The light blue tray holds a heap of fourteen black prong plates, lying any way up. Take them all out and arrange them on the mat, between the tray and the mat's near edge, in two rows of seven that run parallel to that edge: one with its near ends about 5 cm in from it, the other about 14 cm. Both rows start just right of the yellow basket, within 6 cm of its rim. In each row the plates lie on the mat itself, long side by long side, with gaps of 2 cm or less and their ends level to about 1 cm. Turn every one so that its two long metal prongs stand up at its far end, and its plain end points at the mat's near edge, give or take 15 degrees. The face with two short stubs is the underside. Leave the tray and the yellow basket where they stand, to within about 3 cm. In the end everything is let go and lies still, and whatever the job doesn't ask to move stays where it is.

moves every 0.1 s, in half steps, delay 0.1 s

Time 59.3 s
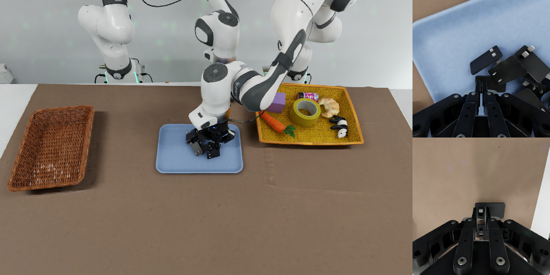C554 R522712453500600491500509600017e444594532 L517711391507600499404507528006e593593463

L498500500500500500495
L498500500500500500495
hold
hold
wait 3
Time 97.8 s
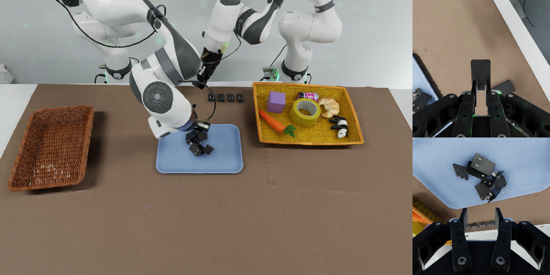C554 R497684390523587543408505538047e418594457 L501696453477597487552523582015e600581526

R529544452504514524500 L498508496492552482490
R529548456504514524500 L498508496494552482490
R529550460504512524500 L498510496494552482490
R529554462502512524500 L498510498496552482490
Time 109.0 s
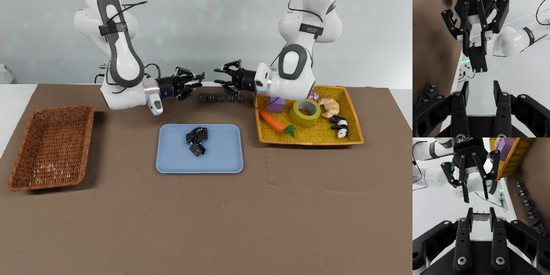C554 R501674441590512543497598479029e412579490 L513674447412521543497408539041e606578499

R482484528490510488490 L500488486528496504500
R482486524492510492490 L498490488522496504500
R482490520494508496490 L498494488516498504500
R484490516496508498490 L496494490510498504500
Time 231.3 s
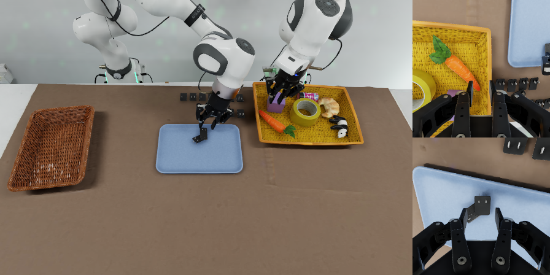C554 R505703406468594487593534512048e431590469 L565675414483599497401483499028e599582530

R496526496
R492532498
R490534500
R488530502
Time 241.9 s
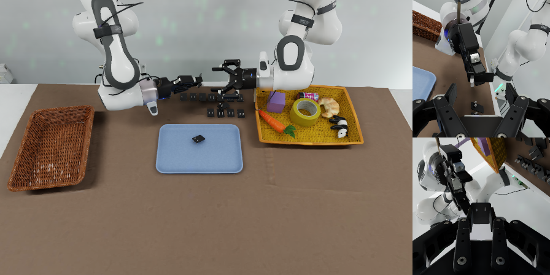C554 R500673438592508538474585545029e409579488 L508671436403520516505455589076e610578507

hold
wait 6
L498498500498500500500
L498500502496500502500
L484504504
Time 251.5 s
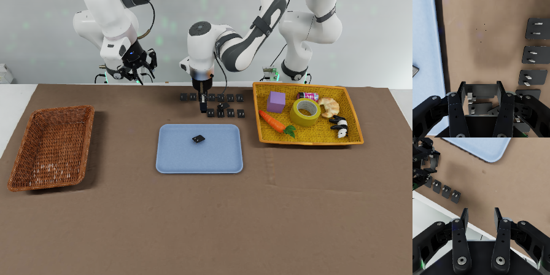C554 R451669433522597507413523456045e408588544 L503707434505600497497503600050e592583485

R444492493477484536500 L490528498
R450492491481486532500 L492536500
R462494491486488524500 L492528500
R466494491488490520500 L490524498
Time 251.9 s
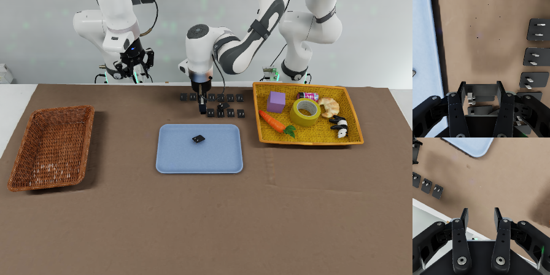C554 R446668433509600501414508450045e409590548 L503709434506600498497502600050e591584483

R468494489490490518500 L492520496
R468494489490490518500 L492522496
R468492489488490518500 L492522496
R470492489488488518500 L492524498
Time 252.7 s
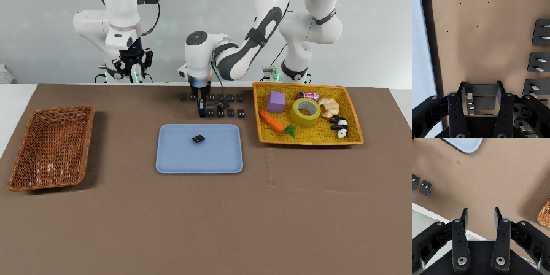C554 R443668433500600497415498447045e410592550 L502714434507600499497501600050e590586479

R478492490492492510500 L496504496
R484494492494494508500 L496504496
R490496496496496506500 L498504498
R494498498 L500506500
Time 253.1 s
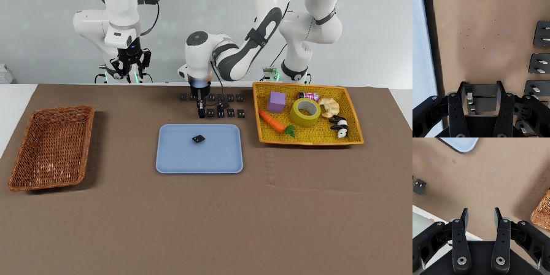C554 R441667432496600495417494444045e411593551 L502714433506600499497501600050e590586478

L502504502
L502504502
hold
hold
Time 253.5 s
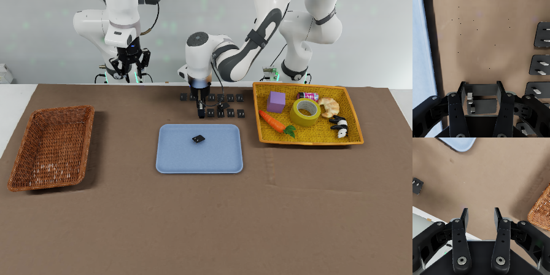C554 R440667432495600494418492444045e411593552 L501715433505600499497501600050e589586478

hold
hold
R502500500500500498479 L502498500500500500514
R502500500500500498479 L502498500500500500513
R502500500500500498479 L502498500500500500513
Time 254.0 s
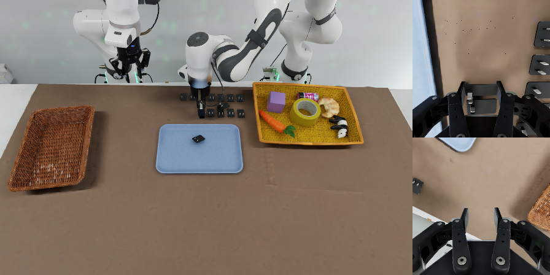C554 R440667432495600494418492444037e411593552 L501715434505600499497501600053e589586478

R502500500500500498494 L502498500500500500508
hold
hold
hold
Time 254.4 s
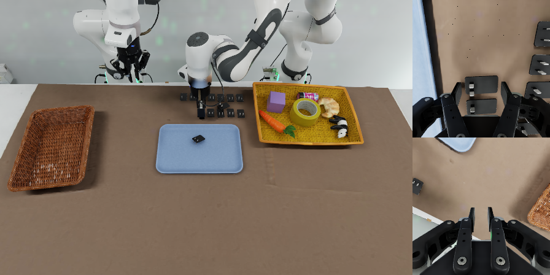C554 R440667432495600493418492444024e411593552 L501715434505600499497501600063e589586478

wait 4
R504500502
R504500502
R504500502 L500476500
R504500502 L500454500
R528510504 L504426500500494502500
R552518509 L510404500500492502500
R578526511 L534400497500486504500
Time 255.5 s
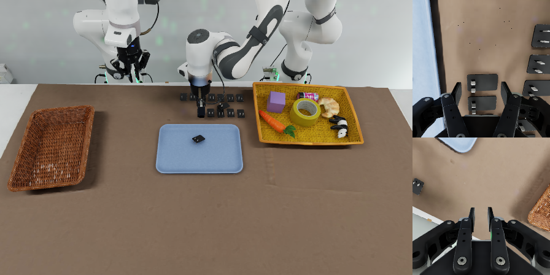C554 R441667432496600493418493443024e411593552 L501711433504600499495501600063e591585481

R592532512 L556406493500482506500
R600536512 L576418491500478506500
R576528505504506500500 L566448497500484504500
R580524503506506500500 L574460497500484504500
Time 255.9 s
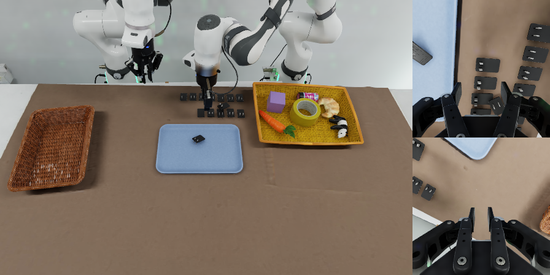C554 R452671434496600491419491442024e412593552 L506698431500600499485501599063e595581493

R588522504506506498500 L580466497500482504500
R606524506506504498500 L590464494502478506500
R590520504506504498500 L574470495500484504500
R594520506506504498500 L578468497500484506500
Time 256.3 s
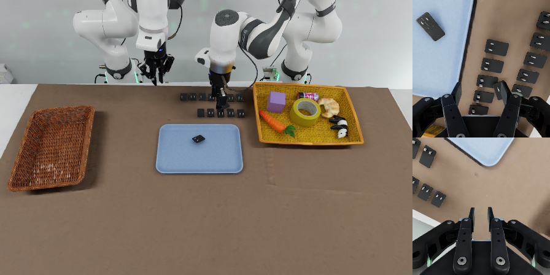C554 R462675436495599491419491443024e413592549 L517693428497600499475501597063e599579504

R598522508506504498500 L580470499502482506500
R610524510508504498500e517462424 L590468498502480508500
R592520508508504498500e515464430 L574474499502484506500
R594522508508504498500 L576474501502484506500
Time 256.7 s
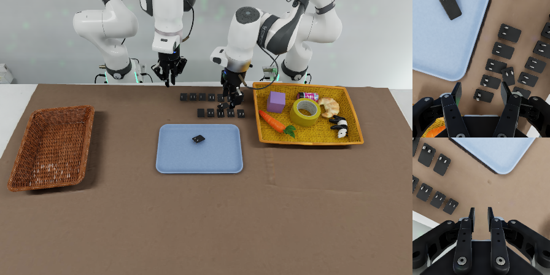C554 R473678437495599490419490442024e415589545 L528690425493600498465500594063e603578513

R598524506508504498500 L578474501504482506500
R608528508506504498500 L586472498504480508500
R588522506506504500500 L568478501504486508500
R588522502506506500500 L570476501504484508500
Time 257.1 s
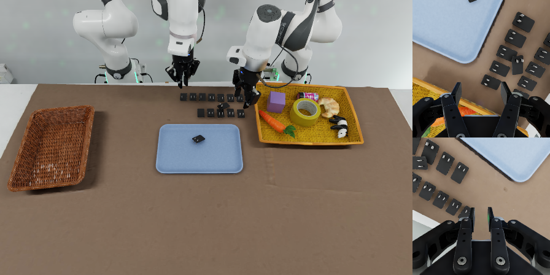C554 R484681439496600491419492442024e417586538 L540686423490599497455498589063e606579520

R590524498506506500500 L574476501504482508500
R600528498504504500500 L584474497504480510500
R584522497506504500500 L566478501504486508500
R588524498506504500500 L556478505504488508500
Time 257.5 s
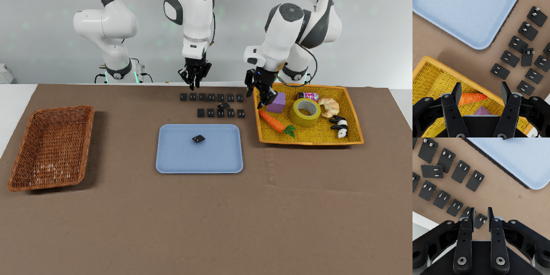C554 R495686441496599491418491443024e421584532 L551684420487599497446495584063e608580525

R592526498506504500500 L548478507504488506500
R604530500506504498500 L550476505504488508500
R588522502508504496500 L538480507504492506500
R590526502508504494500e506480358 L522486510502496504500
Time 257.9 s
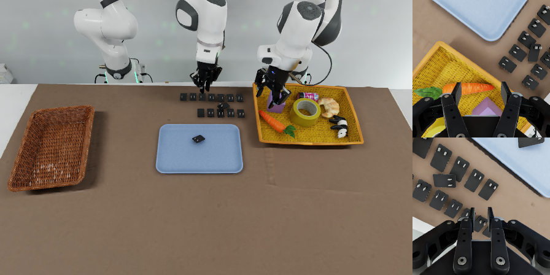C554 R505691442494599490419489443024e425583522 L559681419484599497440493580063e609581529

R578530497508504496500e499484344 L508492514
R578522501508504494500 L500494516
R584514503510504488500 L498496514
R576496497508504486500 L498494514
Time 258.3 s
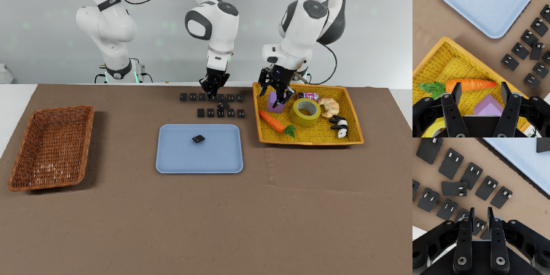C554 R512699443491599491419487443024e428581509 L561680419484599496439493579063e610581530

R556484491504504490500 L498496512
R548502493502504492500 L500496508
R544516495500504494500 L502498504
R540522489
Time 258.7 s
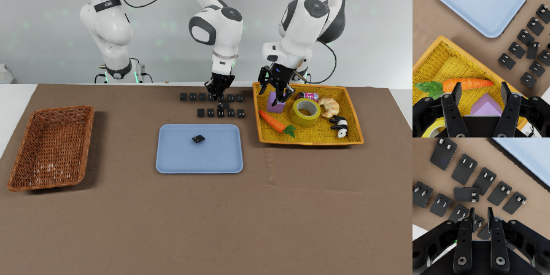C554 R517702444494600495418493443024e431582504 L561680420483598497439492579063e610581532

R534512483
R530500483494500498500
R532488485
R534480487498500494500
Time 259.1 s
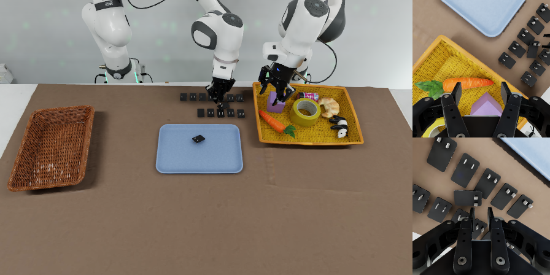C554 R518706444493600494418491444024e436584507 L561680420483599497439492579063e609582532

R534478487500500492500
R534476487500502492500
R528490488
R518508492
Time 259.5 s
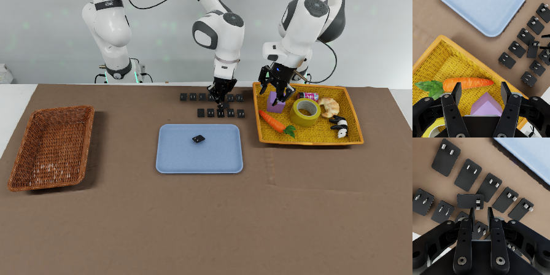C554 R520705443495600494418493444024e437585508 L561680420483599497439492579063e609582532

R508522496
R502528496
R500528494
R500526496
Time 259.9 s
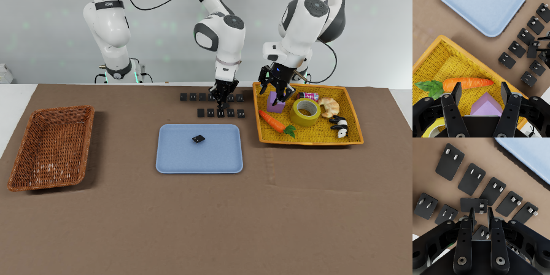C554 R522707442496600495417494444024e439586508 L561680420483599497439492579063e609582532

R500524496
R500522498
R500518498
R500512498
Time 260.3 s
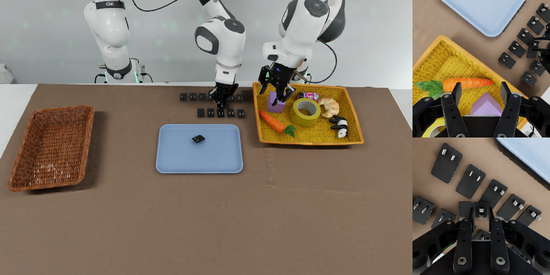C554 R522711442496600494417493444024e442587509 L561680420483599497439492579063e609582532

R500508500
R500504502
hold
hold
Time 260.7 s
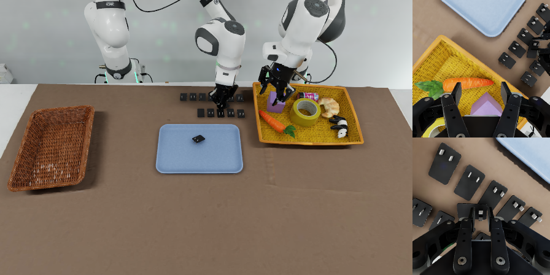C554 R522712441495600494417493444024e443588509 L561680420483599497439492579063e609582532

hold
hold
hold
hold
hold
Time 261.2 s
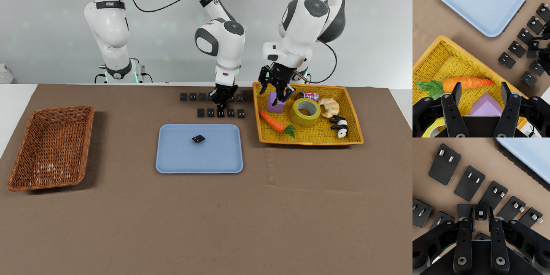C554 R522712441496600494417493444024e443588509 L561680420483599497439492579063e609582532

hold
R500498504
R502476504
R502454506
R498428506
R492406504502500498500
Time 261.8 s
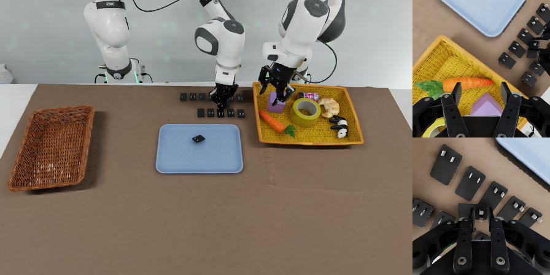C554 R522710441497600493418493444024e441587509 L561680420483599497439492579063e609582532

R474396498504502494500
R454424495510502494500
R432452497518504492500e403464452
R428476505524504490500e440480509
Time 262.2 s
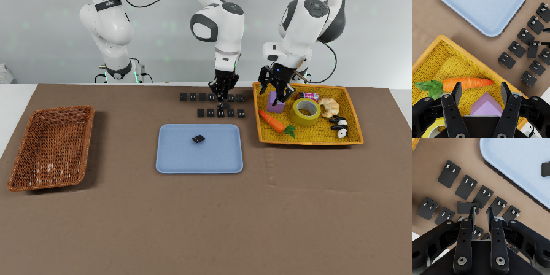C554 R521696437499599488418493443024e431582506 L561680421483599497439492579063e609582532

R416482493516502492500e471494565
R410468476506500494500e486500602
R405458466496500496500
R418466477492500502500
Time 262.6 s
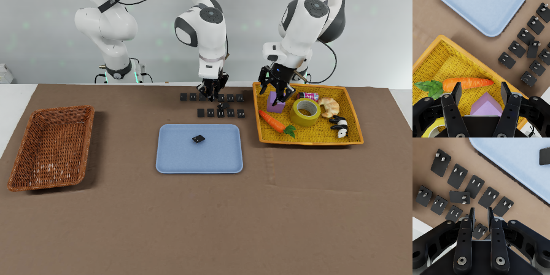C554 R511694435508600501418508443024e423580504 L561680420483599497439492579063e609582532

R412474480494502504500
R406480482498502504500
R394484476502502502500
R414490484
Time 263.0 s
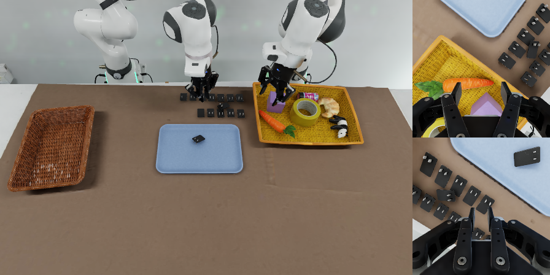C554 R503690430511599498418508443024e422580514 L561680420483599497439492579063e609582532

R412490486504502502500
R412492488504500502500
R400490484506500500500
R418492495
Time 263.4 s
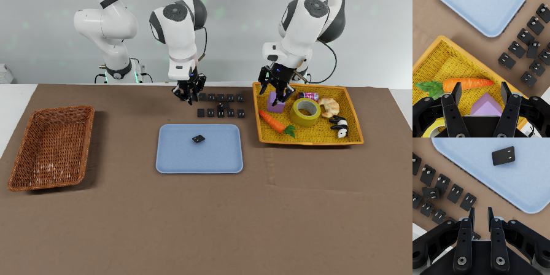C554 R491687423514599498419510443024e420580518 L561680420483599497439492579063e609582532

R416492495
R414492494506500502500
R404492490506500500500
R422494499506500502500
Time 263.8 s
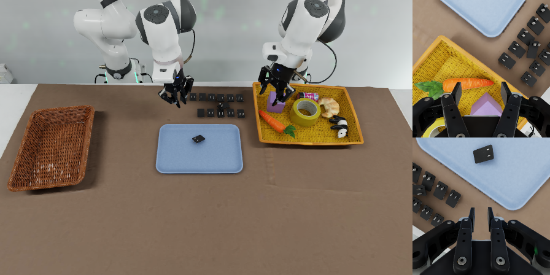C554 R481685418515599499419512443024e418580519 L561680420483599497439492579063e609582532

R418496497506502502500
R416496495506502502500
R402494488508500502500
R418496495508500502500e490500508
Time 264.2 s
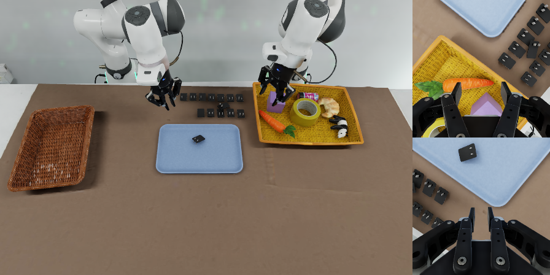C554 R473683414517598499419513443024e417580519 L561680420483599497439492579063e609582532

R414496492508502504500
R416498495508500504500
R414498494508500506500
R416500497508500508500
